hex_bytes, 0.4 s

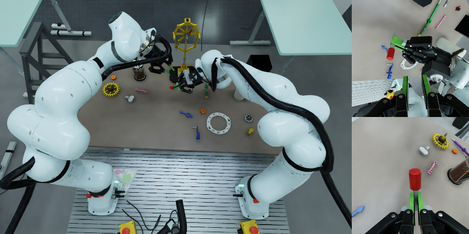R 11 923 641, -82 56 -7, -34 -39 86, 8. L -20 777 640, 58 81 -6, 71 -46 54, 27. Camera 1050, 1 90 44, 100 -1 0

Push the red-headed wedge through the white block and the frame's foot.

98999D57158B98F981FFF70CA885806B18632B6B25
